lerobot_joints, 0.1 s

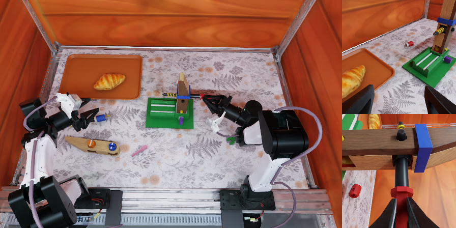R joints 4 105 25 80 -55 -89, 360 -153 154, 54 84 -1, 1 0 100, 13. L joints 25 60 33 -12 68 39, 287 268 211, 66 -71 -24, -74 -67 -2, 51. Camera -146 5 957, 48 -2 -88, 0 -100 3
{"right_j1.pos": 3.7, "right_j2.pos": 104.5, "right_j3.pos": 25.2, "right_j4.pos": 79.6, "right_j5.pos": -55.0, "right_j6.pos": -89.1, "right_grip.pos": 14, "left_j1.pos": 25.3, "left_j2.pos": 60.2, "left_j3.pos": 32.5, "left_j4.pos": -11.7, "left_j5.pos": 68.0, "left_j6.pos": 38.5, "left_grip.pos": 56}

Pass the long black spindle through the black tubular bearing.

{"right_j1.pos": 5.4, "right_j2.pos": 105.5, "right_j3.pos": 25.4, "right_j4.pos": 81.1, "right_j5.pos": -53.3, "right_j6.pos": -88.3, "right_grip.pos": 0, "left_j1.pos": 25.3, "left_j2.pos": 60.2, "left_j3.pos": 32.5, "left_j4.pos": -11.7, "left_j5.pos": 68.0, "left_j6.pos": 38.5, "left_grip.pos": 57}
